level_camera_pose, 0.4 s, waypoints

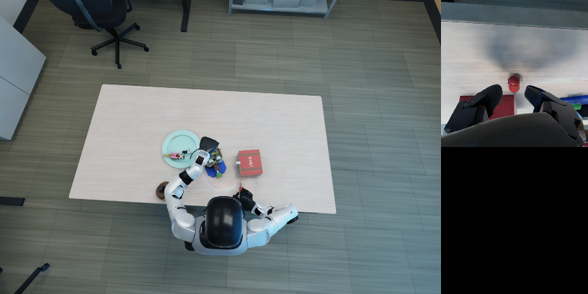R 132 1100 104, -1 73 68, -100 0 -2, 28, tips -9 64 130, -10 98 129, -47 41 57. L -32 968 300, 1 100 0, 58 -1 82, 13, tips 2 73 121, 1 93 126, 45 46 56. Camera 1132, 1 95 32, 100 -1 0
R533775276499573568400500498028t500500500i500500500m500500500 L492742325501600500558499582013t500500500i500500500m500500500

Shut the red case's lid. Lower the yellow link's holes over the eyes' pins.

R533775276499573568400500498035i500499500 L492737325500600500557500582029t501497501i501503501
